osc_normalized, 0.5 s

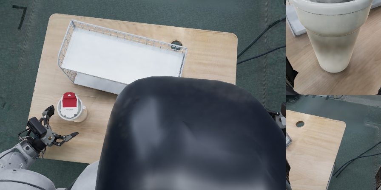R 351 -334 286, 92 28 -27, 29 -96 0, 121. L 229 324 84, 77 -63 -10, -63 -78 0, 121. Camera 113 33 1147, 22 3 -98, 12 -99 0

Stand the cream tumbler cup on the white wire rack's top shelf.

[0.000, 0.000, 0.000, 0.000, 0.000, 0.000, -1.00, 0.224, -0.187, -0.020, 0.000, -0.002, -0.002, -1.00]
